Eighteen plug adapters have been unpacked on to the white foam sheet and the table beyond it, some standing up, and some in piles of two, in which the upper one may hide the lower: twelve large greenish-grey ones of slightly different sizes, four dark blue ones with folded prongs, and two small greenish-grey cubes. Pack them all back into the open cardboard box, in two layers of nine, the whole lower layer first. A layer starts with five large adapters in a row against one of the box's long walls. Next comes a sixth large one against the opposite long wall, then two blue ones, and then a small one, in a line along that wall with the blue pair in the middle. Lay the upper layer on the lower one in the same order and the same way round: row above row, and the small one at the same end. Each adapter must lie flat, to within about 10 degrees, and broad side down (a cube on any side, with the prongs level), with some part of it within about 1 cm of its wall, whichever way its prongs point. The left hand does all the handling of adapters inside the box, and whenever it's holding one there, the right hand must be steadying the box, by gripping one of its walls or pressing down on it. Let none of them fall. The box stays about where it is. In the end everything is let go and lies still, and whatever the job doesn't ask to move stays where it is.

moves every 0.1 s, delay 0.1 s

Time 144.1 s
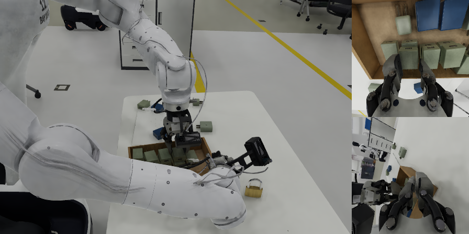C533 R534637402517539590540581457000e452578339 L503640417505599489402503481040e455545481

R495508498 L501478499
R495508498 L497483510499501499500
R495508498 L493489521499503499500
R495508498 L486496540499506500500
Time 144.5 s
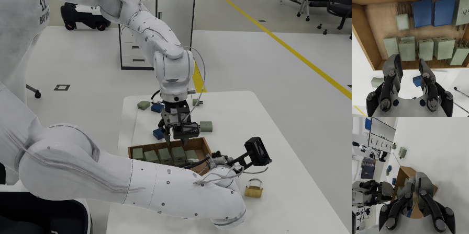C533 R534637402517539590540581457000e452578339 L501635419506599488402503482040e454542487

R495508498 L481498550498509500500
R495508498 L478500560498512500500e472496555
R495508498 L477500562497515500500e467496553
R495508498 L475501562496515501506
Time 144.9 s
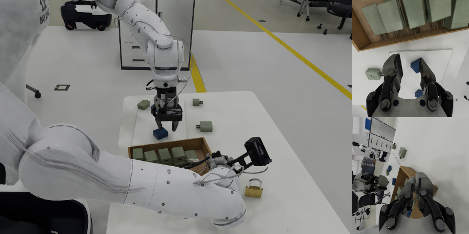C533 R534637402517539590540581457000e452578339 L492634441503598483400504503040e445539506

R495508498 L474501564497515501506
R495508498 L474501564497515501506
R495508498 L474502564497515501500
R495508498 L474502564497515501500
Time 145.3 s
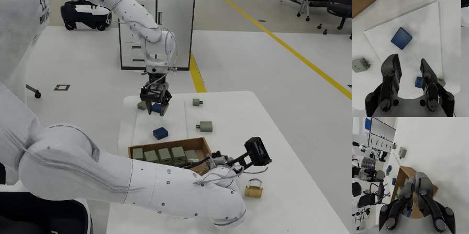C533 R534637402517539590540581457000e452578339 L483635462498597478403504525047e433536521

R495508498 L474501562497514502500e474477521
R495508498 L477500558498512502500e481476515
R495508498 L484497554499510501500
R495508498 L488497543500506500500
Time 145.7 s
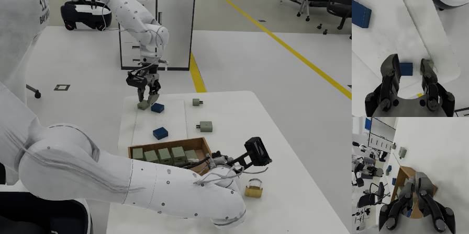C533 R534637402517539590540581457000e452578339 L471636487489596474412503548047e422529529

R495508498 L491499534501502499500
R495508498 L494499523
R495508498 L496499516500500500500e499489501
R495508498 L499498508e503491500
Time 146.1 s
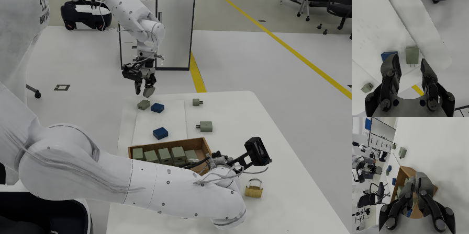C533 R534637402517539590540581457000e452578339 L467636497489596474413503550047e418526532

R495508498 L503497504
R495508498 L504498499
R495508498 L502499499
R495508498
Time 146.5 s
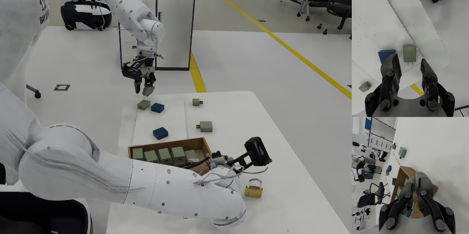C533 R534637402517539590540581457000e452578339 L467636498489596475413503550047e418524531

R495508498
R495508498
R495508498
R495508498
R495508498
R495508498 L500506500
R495508498 L501513500
R495508498 L500524500
R495508498 L499531499
R495508498 L497526499
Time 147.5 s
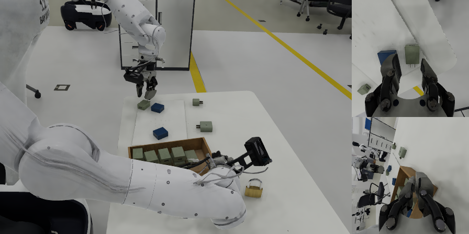C533 R534637402517539590540581457000e452578339 L469642498490596474413505549047e421527530

R494508498 L496518500e512504493
R494508498 L498509500500500501474e508500495
R495508498 L500502502501501500474
R495508498 L501499500500500500484
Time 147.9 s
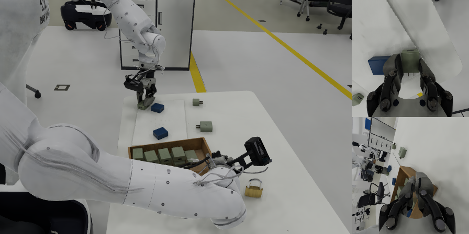C533 R534637402517539590540581457000e452578339 L468648498489596474413503550037e425529528

R495508498 L500499500500500500487
R495508498 L500500500500500500487
R495508498 L500500500500500500487
R495508498
R495508498
R495508498
R495508498
R495508498
R495508498
R495508498
R495508498
R495508498 L500493500
R495508498 L500486500
R495508498 L506473493500499499490
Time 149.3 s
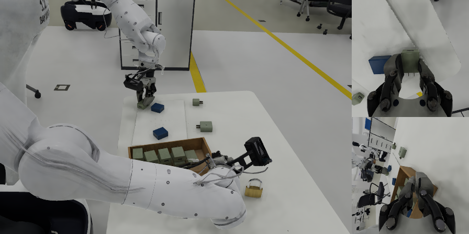C533 R534637402517539590540581457000e452578339 L468645498489596475413503550035e424528528

R495508498 L510463486500498499490
R495508498 L523468467499493499490
R495508498 L531479453499488499490e519495490
R495508498 L533490442499487499490e529500482
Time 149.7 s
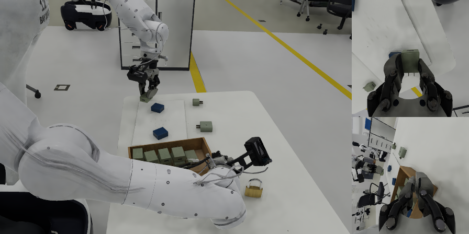C533 R534637402517539590540581457000e452578339 L474635490491596474409503541035e424525528

R495508498 L533496441500486499490
R495508498 L534498439499486499490
R495508498 L532500439499486500490
R495508498 L533500438500486500490
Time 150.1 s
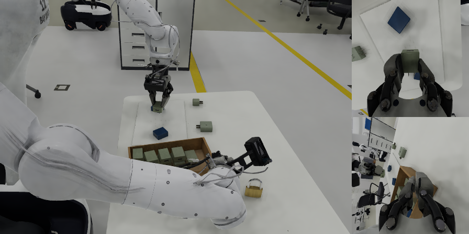C533 R534637402517539590540581457000e452578339 L489633464499596472401504516035e438527518

R495508498 L533499437500486500490
R495508498 L533499437500486500490
R495508498 L533499438500485500490
R495508498 L530499441500487500490
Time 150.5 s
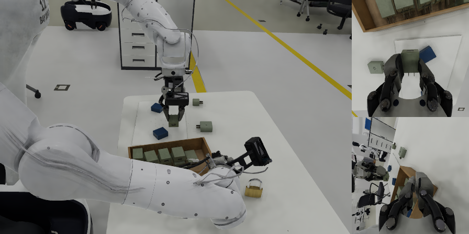C533 R534637402517539590540581457000e452578339 L504632441505596473400503492035e450531503

R495508498 L527499444500489499490
R495508498 L522500454500493499490
R495508498 L517500462499497500490
R495508498 L513500475
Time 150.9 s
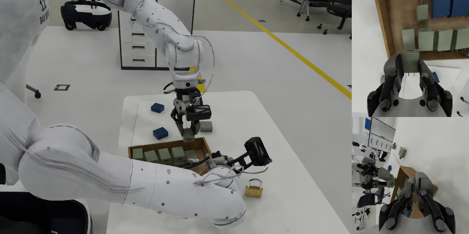C533 R534637402517539590540581457000e452578339 L512632424509596474402504481035e456534489

R495508498 L508500482
R495508498 L503501491e501507492
R495508498 L500500496e499506498
R495508498
